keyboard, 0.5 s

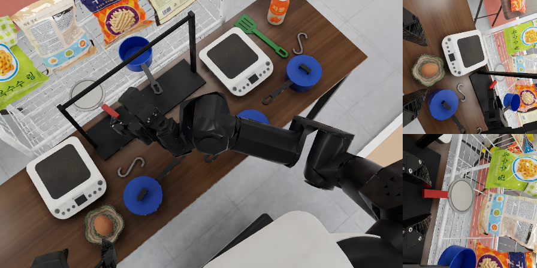R -215 968 386, -62 61 50, 62 -1 78, 47. L -239 833 36, -17 75 64, 97 0 26, 72. Camera 1040, 0 95 32, 100 0 0

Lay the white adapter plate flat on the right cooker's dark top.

R> a12 f2 s3 x1 L> x1
